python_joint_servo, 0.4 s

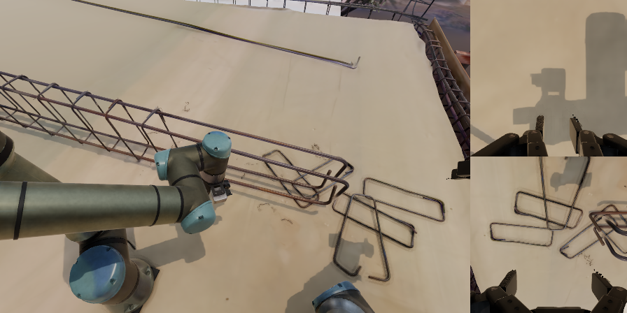R joints 46 -126 108 -94 -70 -41, 378 -405 418, 48 2 -88, -3 100 1, 87. L joints 41 -97 133 -118 -87 -87, 325 201 74, -6 15 -99, -62 77 16, 33. Camera 1 -1 800, 59 19 -79, 30 -95 0
right.servo_j([0.797, -2.198, 1.894, -1.640, -1.224, -0.720])
right.gripper.move(0.087)
left.servo_j([0.717, -1.686, 2.319, -2.066, -1.521, -1.516])
left.gripper.move(0.033)

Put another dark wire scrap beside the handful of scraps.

left.servo_j([0.442, -1.357, 2.116, -2.277, -1.326, -1.785])
left.gripper.move(0.032)
